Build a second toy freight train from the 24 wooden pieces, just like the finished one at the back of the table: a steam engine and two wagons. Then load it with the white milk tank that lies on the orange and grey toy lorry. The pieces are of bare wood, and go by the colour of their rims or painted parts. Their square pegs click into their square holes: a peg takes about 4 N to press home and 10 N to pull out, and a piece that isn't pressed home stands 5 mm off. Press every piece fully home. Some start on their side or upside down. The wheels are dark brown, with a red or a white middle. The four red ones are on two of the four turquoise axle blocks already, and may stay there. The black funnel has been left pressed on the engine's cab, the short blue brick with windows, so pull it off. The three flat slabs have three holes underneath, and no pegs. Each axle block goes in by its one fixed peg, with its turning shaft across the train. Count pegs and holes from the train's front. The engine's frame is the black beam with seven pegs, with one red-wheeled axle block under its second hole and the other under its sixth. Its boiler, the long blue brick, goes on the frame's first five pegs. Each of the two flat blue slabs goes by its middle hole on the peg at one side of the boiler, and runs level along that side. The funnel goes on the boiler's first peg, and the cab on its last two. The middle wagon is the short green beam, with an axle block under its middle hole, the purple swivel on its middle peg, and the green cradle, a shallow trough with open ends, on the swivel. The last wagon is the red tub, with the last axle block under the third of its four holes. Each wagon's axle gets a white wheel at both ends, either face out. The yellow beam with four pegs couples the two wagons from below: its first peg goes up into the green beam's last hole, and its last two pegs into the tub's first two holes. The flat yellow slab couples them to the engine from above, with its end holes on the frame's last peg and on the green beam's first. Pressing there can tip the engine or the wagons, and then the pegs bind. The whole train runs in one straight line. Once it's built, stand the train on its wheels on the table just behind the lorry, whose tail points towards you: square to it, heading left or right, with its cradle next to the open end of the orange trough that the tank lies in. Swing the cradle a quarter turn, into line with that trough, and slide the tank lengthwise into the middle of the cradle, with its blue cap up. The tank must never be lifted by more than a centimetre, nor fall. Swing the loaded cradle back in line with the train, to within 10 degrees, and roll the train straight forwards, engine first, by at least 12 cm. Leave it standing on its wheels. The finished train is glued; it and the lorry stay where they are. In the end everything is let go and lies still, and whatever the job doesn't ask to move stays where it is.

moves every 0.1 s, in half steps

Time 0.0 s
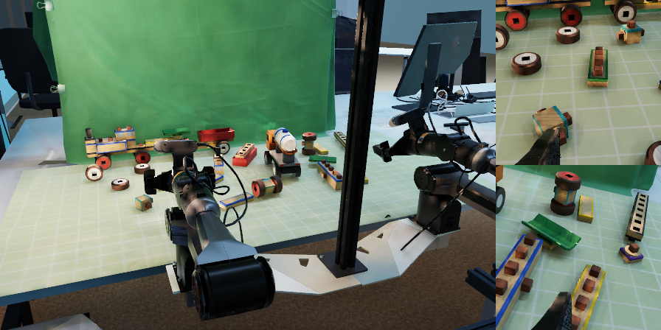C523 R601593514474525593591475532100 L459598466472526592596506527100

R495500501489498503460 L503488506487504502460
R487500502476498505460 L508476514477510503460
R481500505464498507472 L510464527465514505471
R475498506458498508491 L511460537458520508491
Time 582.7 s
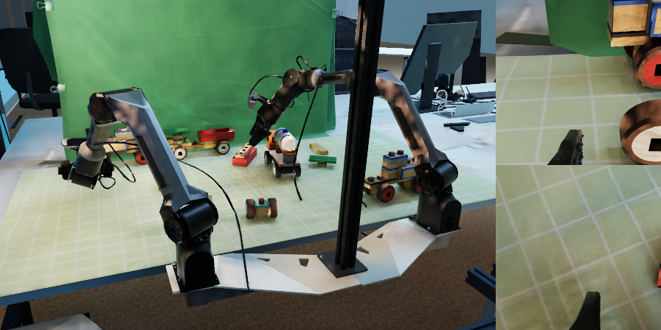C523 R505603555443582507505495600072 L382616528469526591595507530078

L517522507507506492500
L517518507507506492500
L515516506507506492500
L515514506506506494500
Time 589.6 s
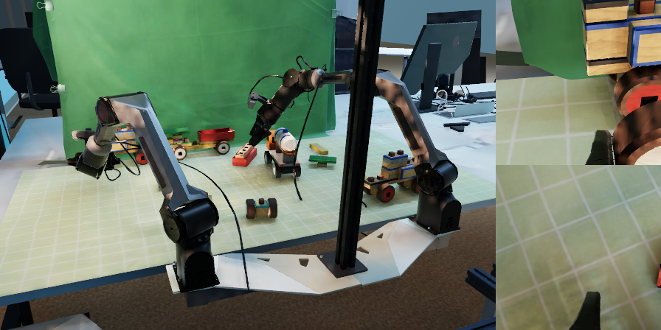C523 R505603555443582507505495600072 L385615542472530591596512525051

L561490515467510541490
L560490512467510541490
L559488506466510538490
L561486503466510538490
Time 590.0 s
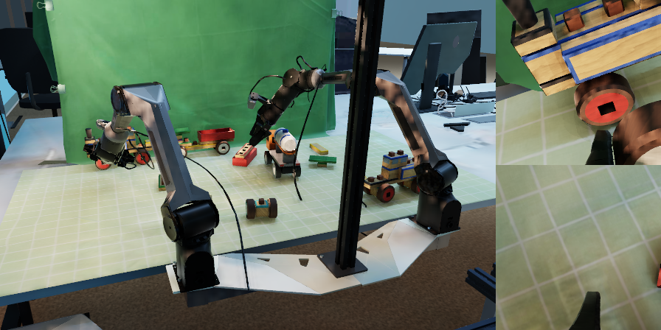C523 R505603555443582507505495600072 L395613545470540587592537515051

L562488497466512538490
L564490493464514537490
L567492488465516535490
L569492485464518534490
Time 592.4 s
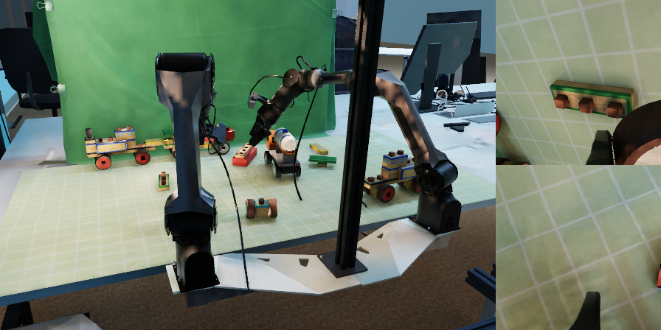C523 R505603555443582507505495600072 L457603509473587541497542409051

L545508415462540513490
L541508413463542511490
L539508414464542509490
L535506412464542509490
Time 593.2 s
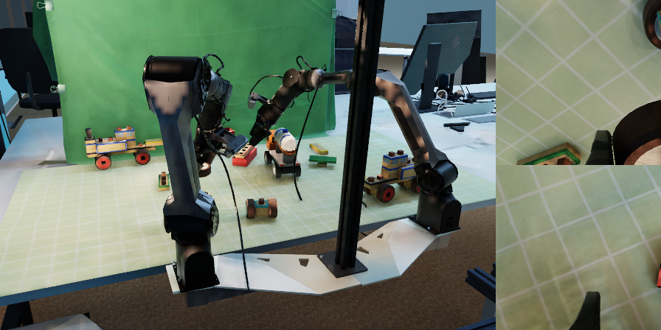C523 R505603555443582507505495600072 L470602485479595521454509412051

L509520452482522503490
L509520457482520503490
L505524468486514504490
L501526478489508503490
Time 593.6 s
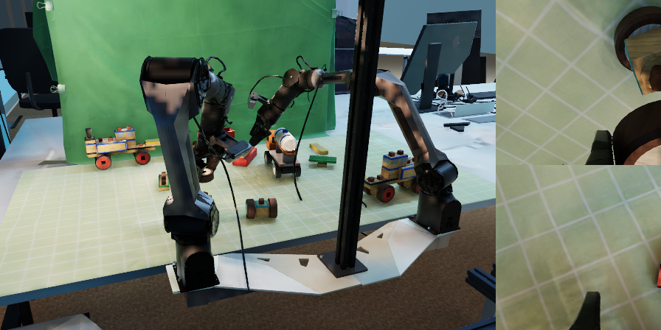C523 R505603555443582507505495600072 L472605481480596517446503416051

L498528483494506503490
L497526489495504501490
L498524492
L498524496
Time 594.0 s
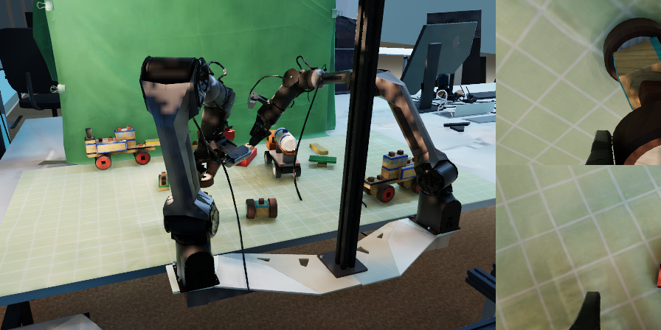C523 R505603555443582507505495600072 L472607479479597515446501416051

L498526496
L498524496
L495518497
L495514497
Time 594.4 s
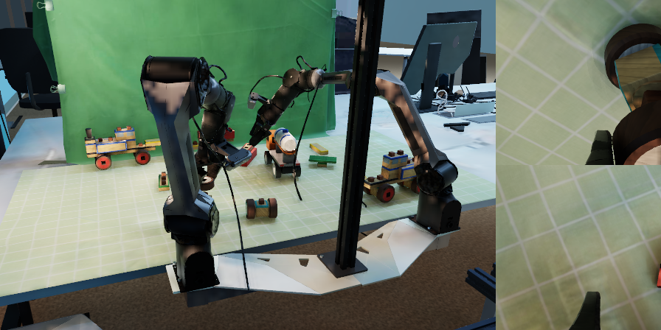C523 R505603555443582507505495600072 L473609479480597515445501416051

L496512495
L496512495
L496512495
L496512495
L496512495
L496512495
L495510497
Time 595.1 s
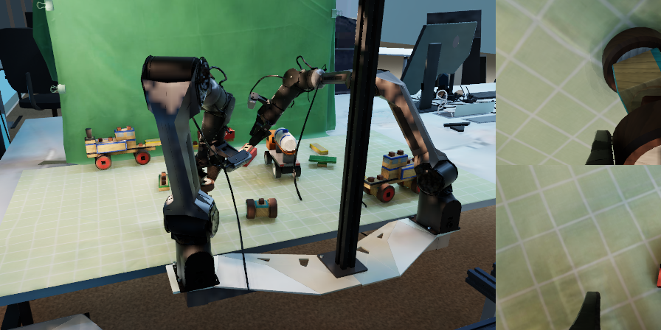C523 R505603555443582507505495600072 L473610479480597514445501416051

L497504498
hold
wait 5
L500506500500496500490
L501510498500492500490
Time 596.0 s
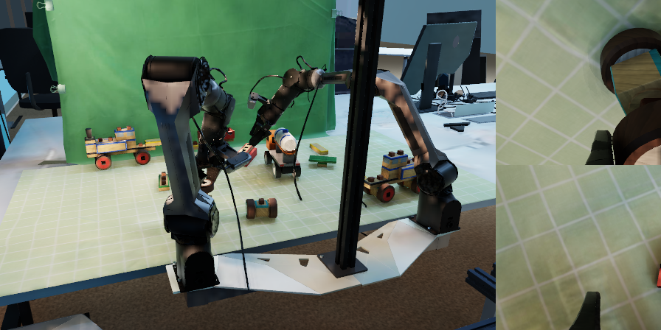C523 R505603555443582507505495600072 L472611478479597513446500416051

L503512499500492500490
L502510501
L503506502
L503504502
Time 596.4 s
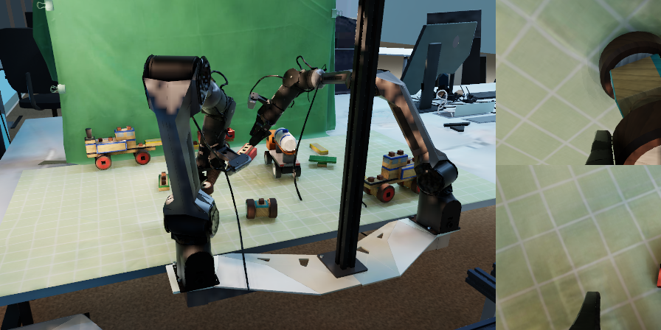C523 R505603555443582507505495600072 L472612478479597513448500415051

L503502502
hold
hold
hold
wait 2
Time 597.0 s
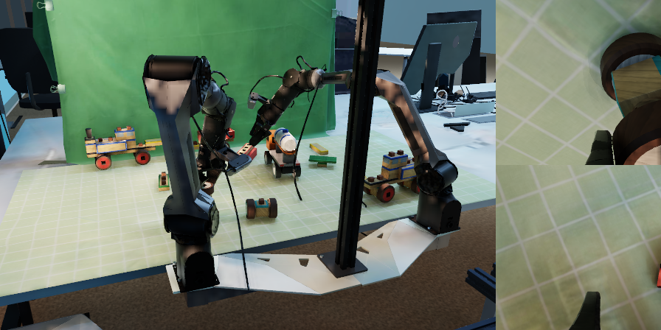C523 R505603555443582507505495600072 L472612478479597513448500415051

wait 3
L500502500
L503504499
L503506499
L503506499
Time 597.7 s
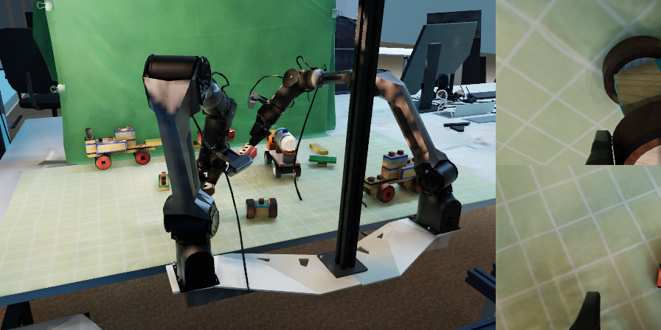C523 R505603555443582507505495600072 L473613478479597513448500415051

L500504500
L500504500
L498506499
L499508497
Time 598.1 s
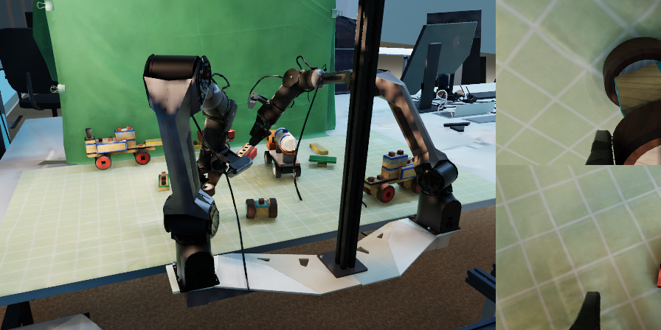C523 R505603555443582507505495600072 L473614478479597513448500415051

L499508497
L499506495
L500506496
L500506496
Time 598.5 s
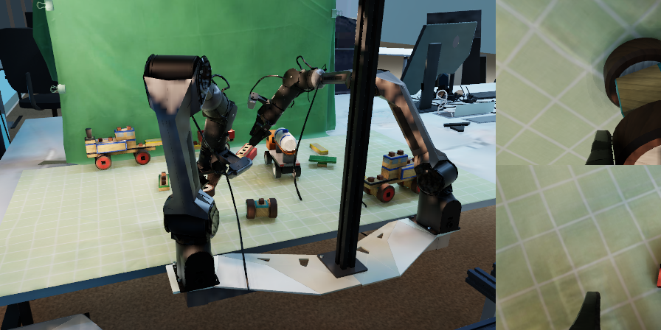C523 R505603555443582507505495600072 L473614478479597514448500415051

L500504496
L500504496
L500504496
L500504496
L500504496
L500504496
L500504496
L500502496
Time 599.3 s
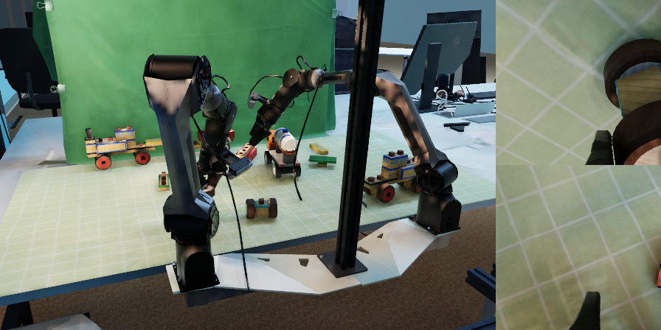C523 R505603555443582507505495600072 L473614478479597514448501415051

L500502496
L499502497
L499502497
L500502496
L500502496
L500502496
L499500497
L499500497
hold
L498506492496500500490
L497512489493498500490
L496516486491498499490
L497520482490498501490
L496522479488498500490
L497524477488498500490
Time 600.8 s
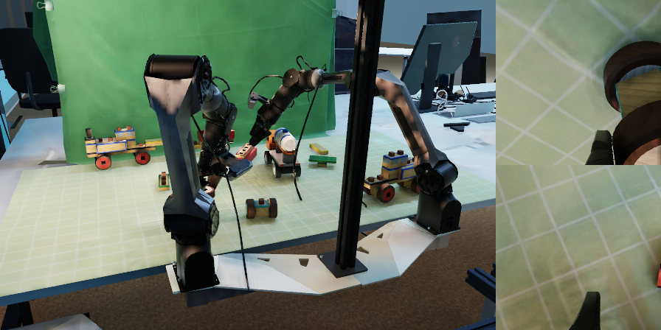C523 R505603555443582507505495600072 L473615478479597513448500415051

L494524478488498500490
L498520480488498500490
L496520479488498500490
L498518480491498499490
L498512487494498499490
L499504495498498499490
L498500499498498499490
L497500501500498500490
L498496499
L498490499
L498488499
L497486501
L497488501
L497488501
L499488502
L498488503
L498488503
L498488503
L500488504
L500488504
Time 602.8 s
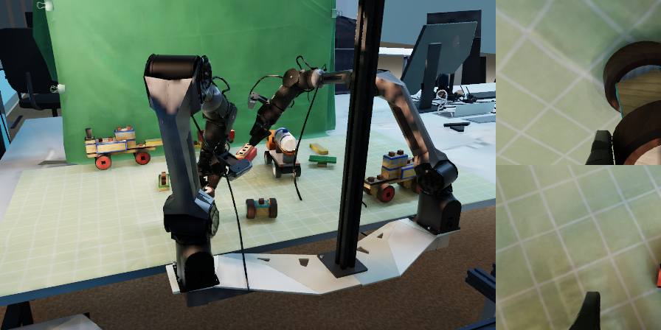C523 R505603555443582507505495600072 L473615478478597512448499415051

L501488503
L500488504
L500488504
L501488505
L501488505
L500484507
L500482507
